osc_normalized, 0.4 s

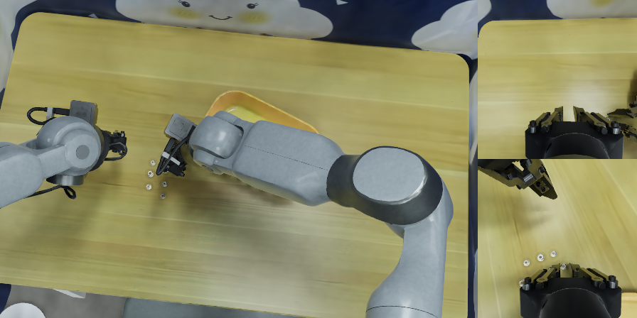R 503 152 13, 13 41 -90, 95 -31 0, 18. L 514 251 92, 42 -1 -91, 0 -100 0, 20. Camera 114 -41 1333, 29 3 -96, 11 -99 0

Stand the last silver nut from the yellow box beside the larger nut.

[0.000, 0.003, 0.026, 0.008, -0.001, 0.002, 0.53, 0.000, 0.000, 0.000, 0.000, 0.000, 0.000, 0.54]
